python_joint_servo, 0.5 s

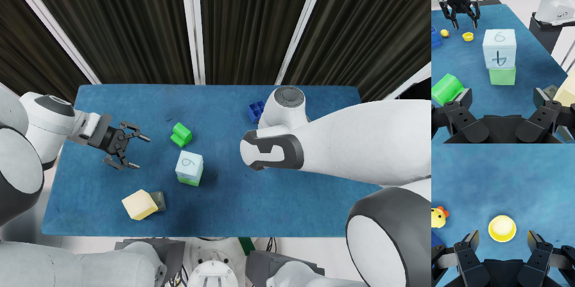R joints 10 12 6 -146 -3 158 73, 434 -118 60, 0 0 -100, -99 15 0, 67. L joints 10 7 20 -145 -43 104 114, 333 274 141, -12 -81 -57, -99 14 0, 85. Camera 113 16 870, 36 4 -93, 11 -99 0
right.servo_j([0.180, 0.207, 0.106, -2.549, -0.060, 2.753, 1.277])
right.gripper.move(0.067)
left.servo_j([0.170, 0.122, 0.357, -2.528, -0.759, 1.810, 1.983])
left.gripper.move(0.085)

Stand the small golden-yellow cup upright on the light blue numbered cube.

right.servo_j([0.186, 0.212, 0.098, -2.546, -0.061, 2.757, 1.264])
right.gripper.move(0.068)
left.servo_j([0.171, 0.121, 0.356, -2.528, -0.759, 1.810, 1.982])
